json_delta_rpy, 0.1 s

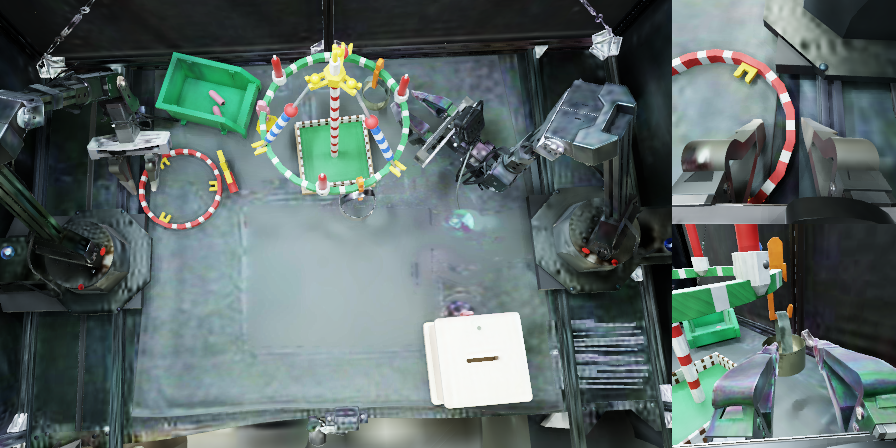R 258 -143 124, 68 73 9, 73 -68 1, 28. L 147 392 15, -64 -4 -77, -5 100 -1, 31. Camera -165 19 1052, 21 -1 -98, -4 -100 0

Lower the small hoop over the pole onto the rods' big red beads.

{"right": {"grip": 0.48}, "left": {"rotation": {"roll": 0.0, "pitch": 0.2, "yaw": 0.1}, "grip": 0.56}}
